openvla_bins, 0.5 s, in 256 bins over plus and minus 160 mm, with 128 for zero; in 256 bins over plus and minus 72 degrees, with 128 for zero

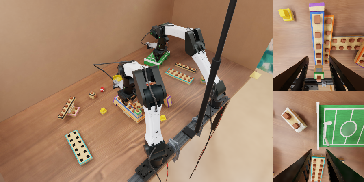R 155 -229 1411, -8 67 74, 52 -61 60, 35. L -43 59 1088, -4 70 71, 75 -45 49, 50. Camera 912, 0 -71 -70

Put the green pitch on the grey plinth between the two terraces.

127 140 141 127 128 128 92 128 128 128 128 128 128 138
